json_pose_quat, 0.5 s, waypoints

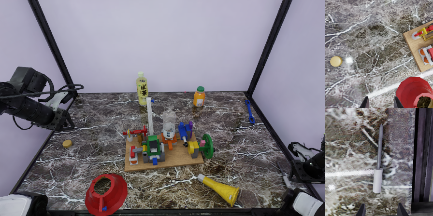R 116 -483 65, 16 -4 -99, -8 -100 3, 37. L 239 332 224, 42 -22 -88, -30 -95 9, 30. Camera -171 -6 653, 76 1 -65, 0 -100 -1
{"right": {"position": [0.116, -0.483, 0.065], "rotation": [0.018, 0.996, -0.038, 0.083], "gripper": 0.037}, "left": {"position": [0.239, 0.332, 0.224], "rotation": [0.081, 0.960, -0.136, 0.232], "gripper": 0.030}}

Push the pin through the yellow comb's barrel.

{"right": {"position": [0.116, -0.479, 0.055], "rotation": [0.003, 0.996, -0.039, 0.080], "gripper": 0.036}, "left": {"position": [0.239, 0.333, 0.224], "rotation": [0.081, 0.960, -0.135, 0.232]}}
